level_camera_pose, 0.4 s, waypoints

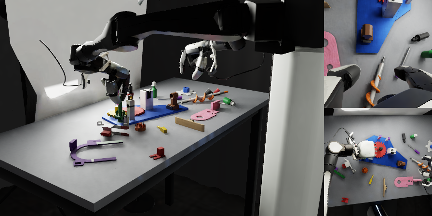R 114 351 1556, -41 90 -16, -62 -14 77, 54, tips -11 -111 81, -10 -32 88, -23 -74 14, -41 -74 7, -58 -73 -5. L -152 400 1324, 32 94 -14, 48 -3 88, 11, tips 14 -89 76, 14 -52 75, 18 -72 14, 35 -73 4, 53 -71 -3. Camera 492, 0 31 95, 100 0 0
R528588639459590484438486577054t500500500i500500500m500500500r500500500l500500500 L462600581532594486548497588011t500500500i500500500m500500500r500500500l500500500

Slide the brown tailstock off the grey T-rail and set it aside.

R513598621489599496434496575042t499504500i499496499 L462601581532594485548498588000
